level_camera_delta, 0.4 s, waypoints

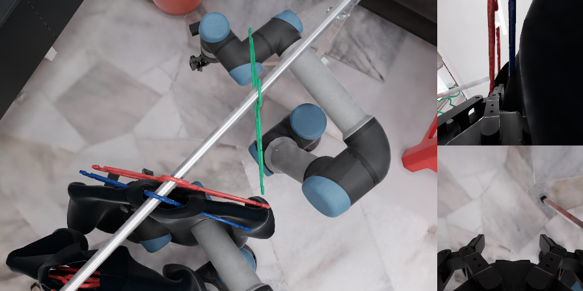R -12 1557 519, -1 100 1, 94 0 35, 85. L -164 1205 99, 31 -95 -3, -32 -8 -95, 24. Camera 1869, 0 99 17, 100 0 0

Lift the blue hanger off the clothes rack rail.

R500500500 L501487498500500501476
